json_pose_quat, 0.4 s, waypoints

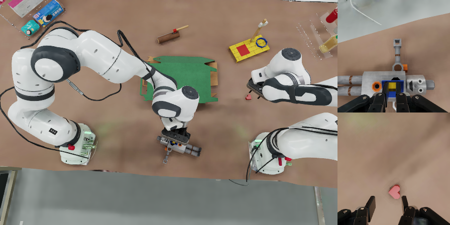R 265 -443 97, -7 -3 -100, 60 79 -7, 50. L -14 -9 102, -40 12 -91, 29 96 0, 15. Camera -145 23 1114, 26 0 -96, 5 -100 1
{"right": {"position": [0.265, -0.443, 0.097], "rotation": [0.027, -0.320, -0.947, 0.027], "gripper": 0.050}, "left": {"position": [-0.014, -0.009, 0.102], "rotation": [0.213, -0.143, -0.966, -0.032], "gripper": 0.015}}

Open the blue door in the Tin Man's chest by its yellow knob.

{"left": {"position": [-0.010, -0.013, 0.103], "rotation": [0.347, -0.138, -0.926, -0.051], "gripper": 0.032}}
